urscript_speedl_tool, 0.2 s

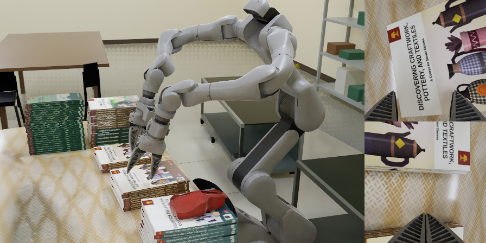R -218 773 1762, -29 93 -22, -87 -35 -35, 0. L -163 762 1511, -36 93 9, 92 34 16, 86. Camera 893, 0 34 94, 100 0 0

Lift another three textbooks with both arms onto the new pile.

speedl(in_tool([0.154, -0.002, 0.014, 0.00, 0.00, 0.00]), a=5) # right
rq_move(255) # right
speedl(in_tool([-0.152, 0.042, -0.034, -0.01, -0.01, 0.00]), a=5) # left
rq_move(74) # left
